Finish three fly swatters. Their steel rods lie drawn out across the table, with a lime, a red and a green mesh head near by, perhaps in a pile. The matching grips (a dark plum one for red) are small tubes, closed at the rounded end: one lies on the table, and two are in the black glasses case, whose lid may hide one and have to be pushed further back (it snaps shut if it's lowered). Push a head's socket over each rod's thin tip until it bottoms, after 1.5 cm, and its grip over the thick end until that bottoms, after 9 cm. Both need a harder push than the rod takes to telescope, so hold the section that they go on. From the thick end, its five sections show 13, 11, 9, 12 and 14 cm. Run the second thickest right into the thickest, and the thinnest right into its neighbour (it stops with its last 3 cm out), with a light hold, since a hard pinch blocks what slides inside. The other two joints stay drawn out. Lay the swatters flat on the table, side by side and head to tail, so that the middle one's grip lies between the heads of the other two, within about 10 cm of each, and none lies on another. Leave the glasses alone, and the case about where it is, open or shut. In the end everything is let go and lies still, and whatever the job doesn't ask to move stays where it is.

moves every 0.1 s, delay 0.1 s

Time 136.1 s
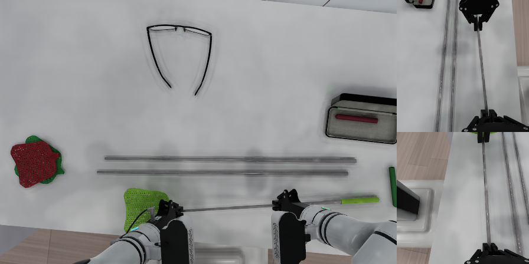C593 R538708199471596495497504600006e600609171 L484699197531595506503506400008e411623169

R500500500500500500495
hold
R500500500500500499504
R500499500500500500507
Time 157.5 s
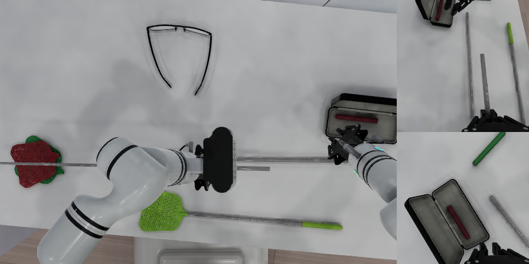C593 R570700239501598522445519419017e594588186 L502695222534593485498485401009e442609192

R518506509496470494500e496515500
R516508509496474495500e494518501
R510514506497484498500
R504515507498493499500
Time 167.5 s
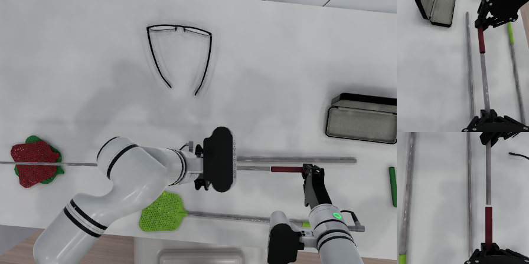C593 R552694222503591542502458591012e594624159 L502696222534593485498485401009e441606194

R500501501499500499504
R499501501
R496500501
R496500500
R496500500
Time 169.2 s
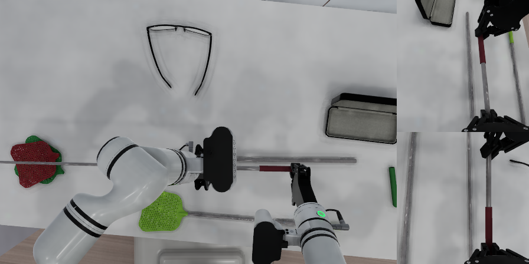C593 R545695222503591542501458591012e590623166 L502696222534593485498485401009e441606194

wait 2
R498501500
R496500500
R490500500
R486500501
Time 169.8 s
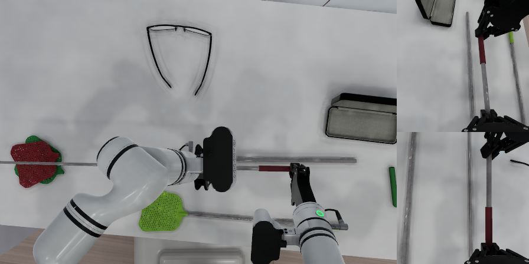C593 R545695222504591541501459591012e589623166 L502696222534593485498485401009e441606194

R483500501
R483500501
R482500501e490498513
R479499501e490497514
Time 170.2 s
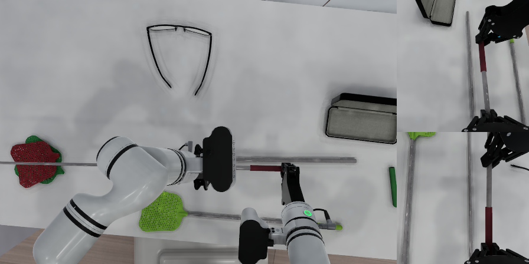C593 R540695222505591541502459591012e584625169 L502696222534593485498485401009e441606194

R476498502 L503499499
R472498501501498503500 L504499499
R470498501501498504500 L507498499
R472499501500498503500 L508497499
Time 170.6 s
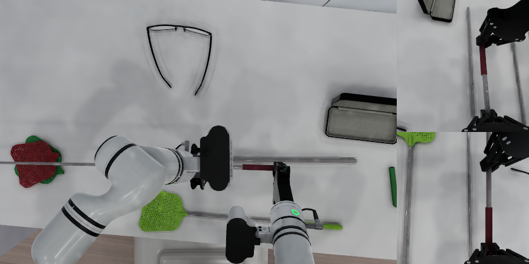C593 R536695222507591541502458591012e580624173 L500696222532594485499485401009e441606194

R473499501500498504500e489496512 L509497499
R472498501501497505500e492494512 L510497498
R473498501501496504500 L512497498
R472498501501497505500 L512496499500500497492
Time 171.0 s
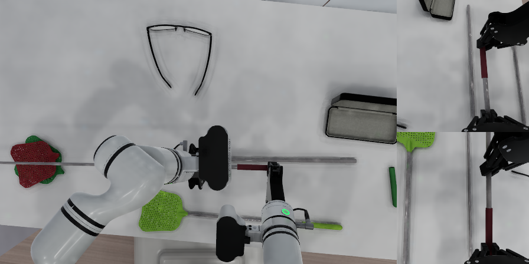C593 R533695223509591541502458591012e576624177 L499697222531594485499485401009e441606194

R472498500500497505500 L513496498500500497492
R472498500500497505500 L514496498500500497492
R471498500500497505500 L514495498500500496492
R470498500501497506500e492495509 L515495498500500496492
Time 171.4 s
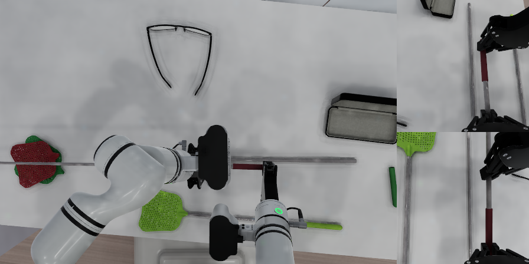C593 R530695223510591541502459591012e573623178 L498697222530594485499485401009e441606194

R471497500501497506500e493494510 L515495498500500496492
R474497501500496505500 L514496498500500496492
R480498500500498504500 L513496498500500497492
R481499500500498504500 L512497498500500497492
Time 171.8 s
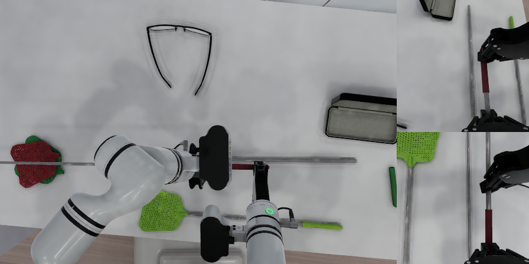C593 R526695223508591541502458591012e571622181 L499696222531594485499485401009e441606194

R483499500500498504500 L511497498500500497492
R484499499500498504500 L511497498500500497492
R485499499501498504500 L511497498500500497492
R486498499501498504500 L511497498
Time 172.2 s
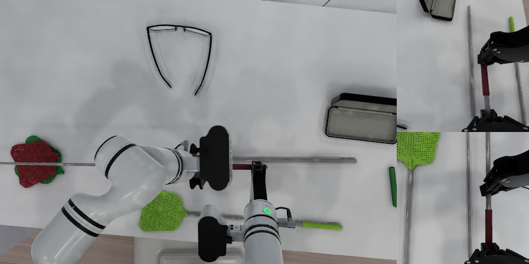C593 R525695223507591541502458591012e571622181 L499696222531594486499485401009e441606194

R486499499500498504500e498498503 L510497498
R486499499500498503500e498497503 L510497498
R487499500500498503500 L509497498
R488499499500498503500 L509497499
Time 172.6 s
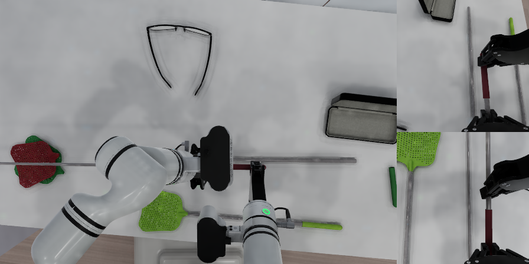C593 R524695223507591542502458591012e570621181 L500696222532594486499485401009e441606194

R489499499500499503500 L508498499
R489499500500499503500 L508498499
R488499500500498503500 L509497498
R487499499500498503500 L509497498
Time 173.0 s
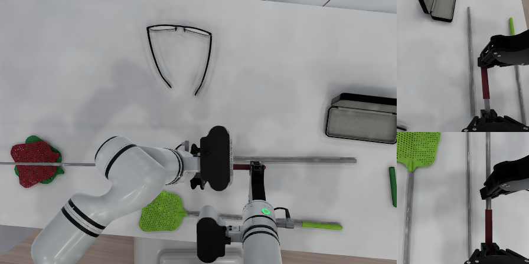C593 R524695223507591542502458591012e570621182 L500696222532594486499485401009e441606194

R485499499500499503500 L508498498
R483499500500499503500 L508498499
R482499500500498503500 L509497499
R482498500501498504500 L509497498
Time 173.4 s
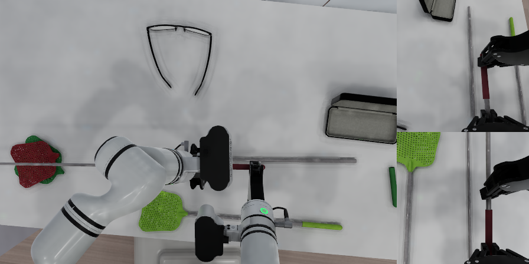C593 R524695223508591541502458591012e569621182 L500696222532594486499485401009e440606194

R483498499501498504500e498496504 L510497498
R483498499500498504500e498496504 L510497498
R484498500500497504500 L510497498
R484498500500497505500 L511497498
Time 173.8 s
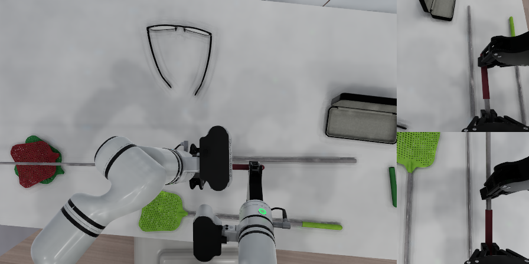C593 R524695223508591541502458591012e568620183 L499696222531594486499485401009e440606194

R484498500501497505500 L511497499
R484498500501498504500 L511497499
R484498500500498504500 L510497498
R484498499500498504500 L511497498
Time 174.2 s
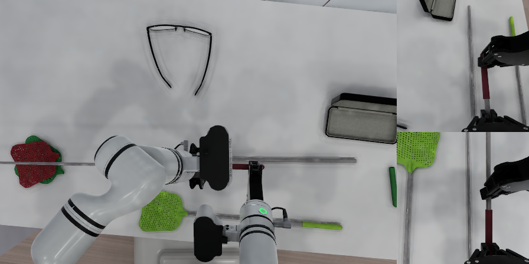C593 R523695223508591542502458591012e569620183 L499696222531594486499485401009e441606194

R484498499500498504500 L511497498
R484498500501498504500 L511497498
R485498500501498504500 L511497498500500497518
R486499499500498504500 L511497498500500497518
R491499499500498504500 L509497498500501498514
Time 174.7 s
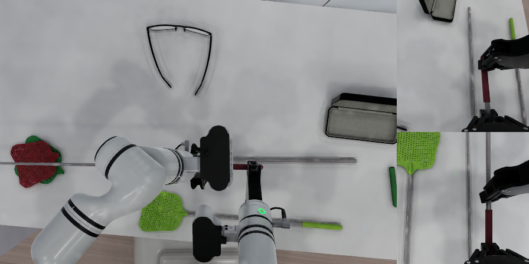C593 R521695223505591542502458591012e569620183 L501696222533593486499485401017e441606194

R506499500
R510500500 L497501499
R511501499 L495501499
R518501498 L490501500
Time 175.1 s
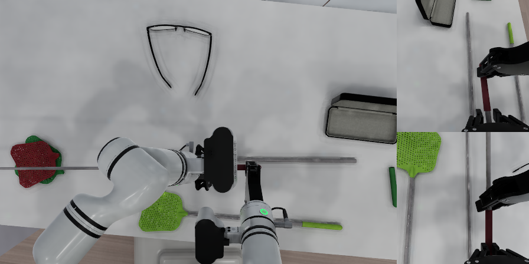C593 R522695223503591542502458591012e572620182 L503695221534593485498485401025e440606194

R524501498 L485501502
R534502499 L479501502
R539502498 L477501502
R541502498 L478502503
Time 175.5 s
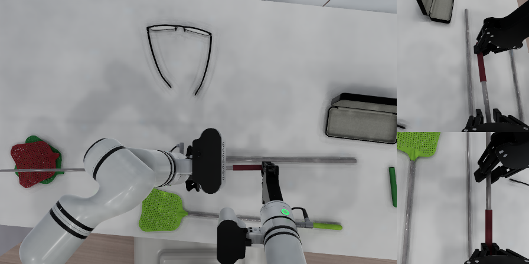C593 R532695223502591542501458591012e581618179 L497695221534593485498485401025e436607193

R538502497 L481502502
R527501498 L487501501
R518500499 L491500501
R506500500 L496500501
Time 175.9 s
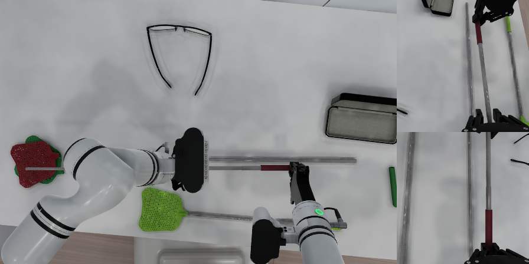C593 R545696222503591542502458591012e592615174 L491696221534593486498485401025e431608192

L498500501
hold
hold
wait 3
L500499500500498500475
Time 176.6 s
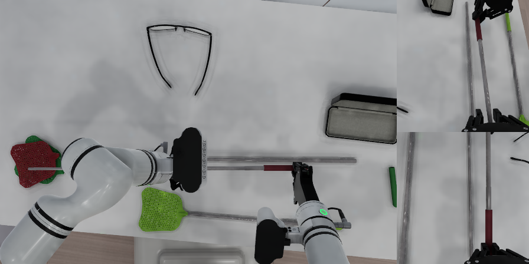C593 R547696222503591541502458591012e594614173 L491696221534593486498485401025e430608192

L500499499500497500475
L500500500500498500485
L500501500500499500494
L500501500500499500494
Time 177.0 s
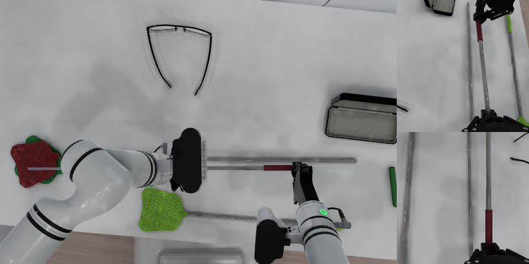C593 R546696222503591542502458591012e594614173 L491696221534593486500485401007e430608192

L500500500500500500494
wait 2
R496499500
R493499500
R483499501
R475499502
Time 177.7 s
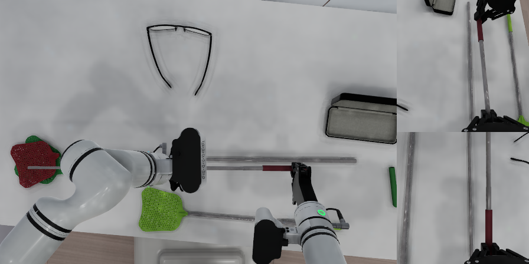C593 R545696222504591541502459591012e592615174 L490696221534593486500485401007e430608192

R469499502
R468499502
R467498502
R468498502
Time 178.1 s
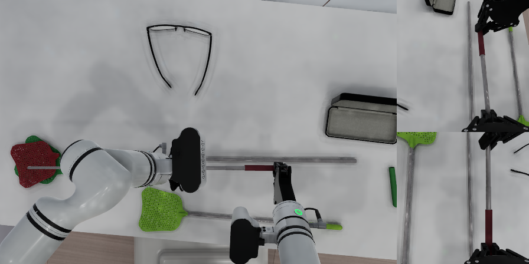C593 R535695222504591541502459591012e583618178 L490696221534593486500485401007e430608192

R478499501
R481499501
R482499501
R481499501
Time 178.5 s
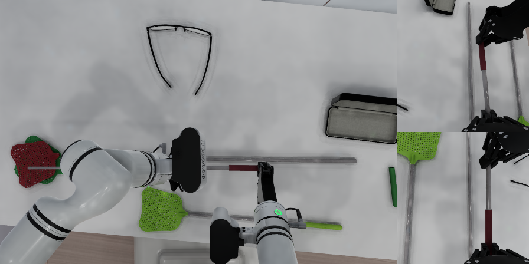C593 R527695222504591541502459591012e576620181 L490696221534593486500485401007e430608192

R486499501
R488499501
R489499501
R489499501
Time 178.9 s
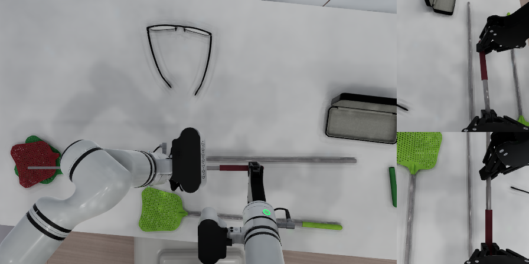C593 R523695222504591541502459591012e572620182 L490696221534593486500485401007e430608192

R491499501
R491499501
R491499501
R492499500
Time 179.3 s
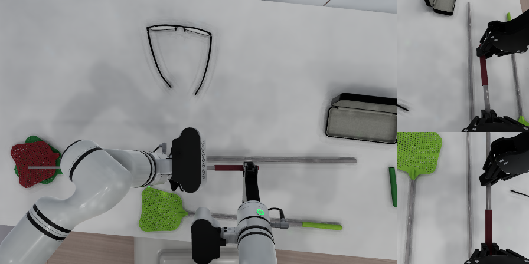C593 R520695222504591541502459591012e569621183 L490696221534593486500485401007e430608192

R493499500
R494500501
R494500501e498496504
R494499500e499496504
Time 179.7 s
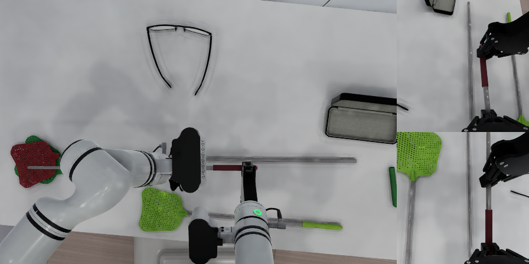C593 R520695222505591541502458591012e568621183 L490696221534593486500485401007e430608192

R495499500
R495499500
R495499501
R495500500
R495500500
R495499500500499501490 L500500500500500500540
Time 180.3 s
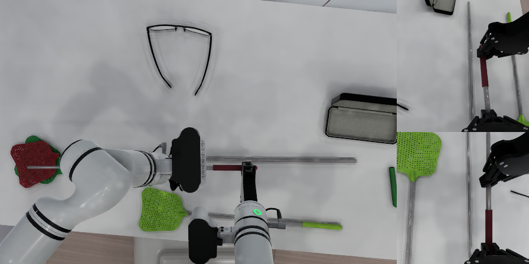C593 R520695222505591541502458591012e568620184 L490696221534593486500485401007e430608192

R495499500 L500500500500500500540
R497500500 L499501500500500501531
L498501500500500501512
L498502500
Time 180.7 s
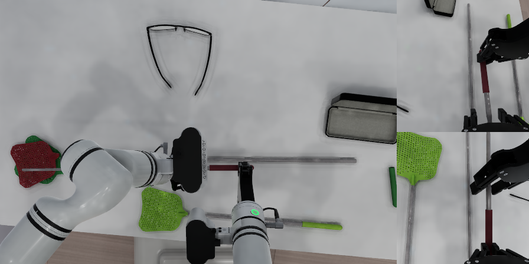C593 R518695222503591542502458591012e568620184 L491695221535593486500485401044e430608192

L497502500
L498501500
hold
hold
